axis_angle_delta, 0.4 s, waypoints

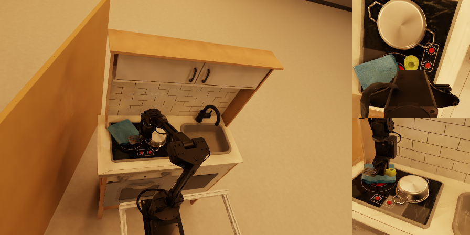R 280 44 74, 4 0 -100, -97 -22 -4, 17. Camera -206 244 843, 57 -35 -75, -20 -94 29

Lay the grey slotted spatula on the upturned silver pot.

position: 3.7 -7.8 -1.7; rotation: 0.01 0.48 -0.88 2.0; gripper: 0.0
